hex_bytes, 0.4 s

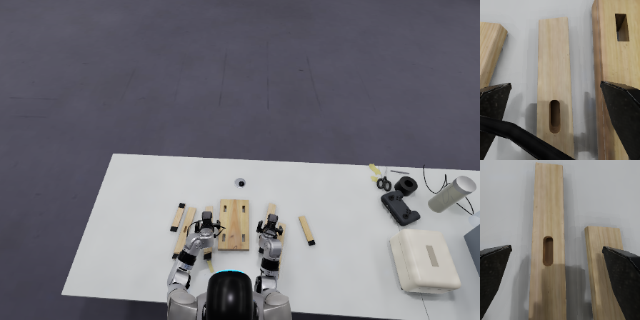R 164 1152 465, 20 72 67, 96 -1 -28, 71. L -107 1155 476, -2 73 69, 100 0 3, 71. Camera 1207, 2 82 57, 100 -3 0

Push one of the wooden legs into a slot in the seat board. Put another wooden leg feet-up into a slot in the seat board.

7FC8018018098007FD2C07FB8008028008008002C4
